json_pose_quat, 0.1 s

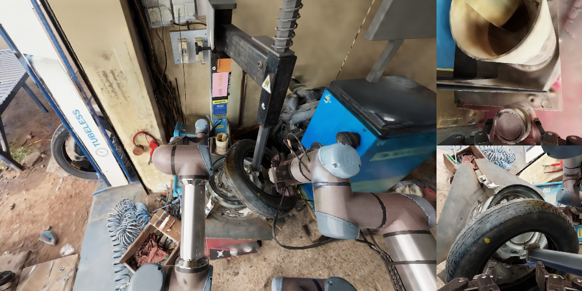R 327 -104 1054, 43 22 -87, 85 23 48, 52. L 884 233 636, 38 3 -92, -91 -15 -38, 51. Camera -72 74 1627, 69 4 -72, 6 -100 0
{"right": {"position": [0.327, -0.104, 1.054], "rotation": [0.112, 0.579, 0.776, 0.225], "gripper": 0.052}, "left": {"position": [0.884, 0.233, 0.636], "rotation": [0.139, -0.744, 0.638, -0.139], "gripper": 0.051}}

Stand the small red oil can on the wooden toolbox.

{"right": {"position": [0.326, -0.104, 1.054]}, "left": {"position": [0.816, 0.264, 0.650], "rotation": [0.140, -0.719, 0.673, -0.102], "gripper": 0.011}}
